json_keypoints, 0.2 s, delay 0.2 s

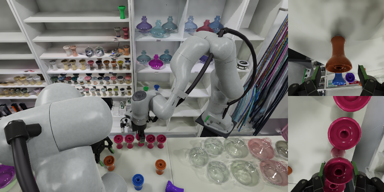R 221 61 301, 1 -1 -100, 83 -56 2, 54. L 252 285 302, -51 -12 -85, 23 -97 0, 80. Camera -206 473 1136, 53 -55 -65, -72 -69 0
{"right": {"points": [218.9, 62.2, 421.5, 189.7, 81.5, 300.8, 251.5, 40.1, 302.2]}, "left": {"points": [313.3, 299.6, 404.0, 263.1, 236.2, 302.2, 240.3, 333.3, 301.9]}}

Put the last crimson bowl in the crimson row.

{"right": {"points": [220.8, 66.3, 409.8, 208.0, 75.5, 289.6, 236.6, 56.4, 290.0]}, "left": {"points": [300.3, 296.8, 389.4, 250.4, 234.2, 287.1, 227.5, 331.2, 287.5]}}
